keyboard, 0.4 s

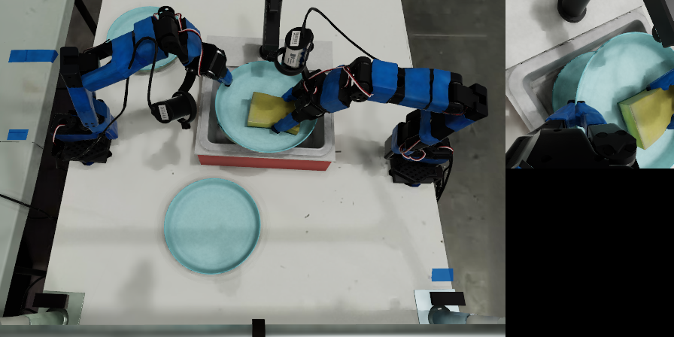R 60 530 300, -64 75 12, 20 1 98, 43. L -34 519 351, 47 88 9, 78 -37 -51, 2. Camera 669, 1 94 34, 100 -1 0

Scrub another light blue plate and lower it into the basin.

R> d3 w33 e5 x2 L> s1 q1 x2
